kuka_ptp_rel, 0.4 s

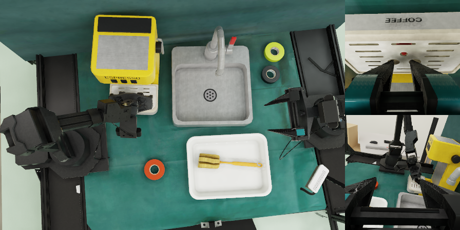R joints 0 -54 68 -3 -15 -4, -2 -181 303, -1 100 1, 99 1 11, 67. L joints 18 -5 52 43 36 83, 171 226 47, 45 -9 -89, 15 99 -2, 23. Camera -130 118 1218, 18 -2 -98, -11 -99 0

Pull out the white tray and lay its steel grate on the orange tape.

L: PTP_REL {A1 0.61, A2 -2.61, A3 -1.37, A4 -28.56, A5 5.90, A6 23.68}
L: GRIP(23.4)
